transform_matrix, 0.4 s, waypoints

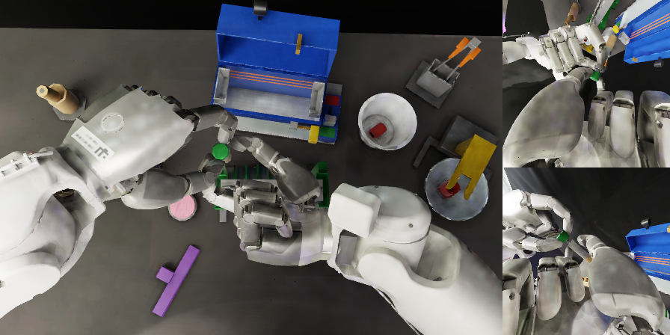R 408 51 330, 68 61 40, 64 -76 7, 21, tips -51 -72 198, -48 -99 197, -29 -70 100, -9 -76 95, 9 -85 85. L 403 50 357, 6 -58 -81, 96 -18 21, 16, tips -43 84 191, -42 107 191, -23 78 97, -4 79 90, 17 85 83. Camera 302 11 866, 16 1 -99, 4 -100 -1
right matrix: -0.342 0.644 0.685 0.408 -0.210 -0.763 0.612 0.051 0.916 0.066 0.396 0.330; gripper: 0.021; thumb: -0.051 -0.072 0.198; index: -0.048 -0.099 0.197; middle: -0.029 -0.070 0.100; ring: -0.009 -0.076 0.095; little: 0.009 -0.085 0.085
left matrix: 0.266 0.962 0.064 0.403 0.795 -0.181 -0.579 0.050 -0.546 0.205 -0.813 0.357; gripper: 0.016; thumb: -0.043 0.084 0.191; index: -0.042 0.107 0.191; middle: -0.023 0.078 0.097; ring: -0.004 0.079 0.090; little: 0.017 0.085 0.083

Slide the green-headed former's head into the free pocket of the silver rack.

right matrix: -0.341 0.644 0.684 0.408 -0.211 -0.762 0.612 0.052 0.916 0.065 0.396 0.330; gripper: 0.000; thumb: -0.048 -0.077 0.195; index: -0.046 -0.094 0.195; little: 0.008 -0.085 0.085
left matrix: 0.266 0.962 0.064 0.403 0.795 -0.182 -0.579 0.050 -0.545 0.205 -0.813 0.357; gripper: 0.000; ring: -0.004 0.079 0.091
